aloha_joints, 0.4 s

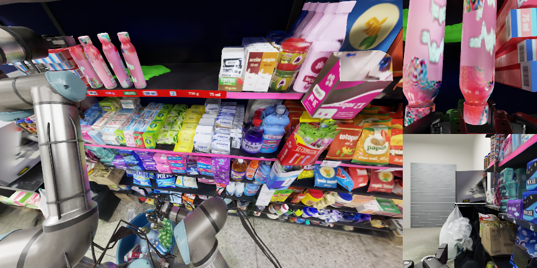R joints 136 -29 99 -250 -54 -180, 291 433 897, 14 99 0, 99 -14 0, 87. L joints 109 -80 37 -130 -108 5, 571 539 1717, 99 2 -11, -1 100 5, 33. Camera 80 -16 1773, 69 16 -70, 15 -99 -8
[1.896, -1.399, 0.645, -2.266, -1.883, 0.086, 0.37, 2.382, -0.501, 1.724, -4.361, -0.947, -3.140, 1.00]

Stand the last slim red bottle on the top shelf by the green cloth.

[1.908, -1.427, 0.674, -2.267, -1.895, 0.088, 0.64, 2.382, -0.501, 1.724, -4.361, -0.947, -3.140, 1.00]
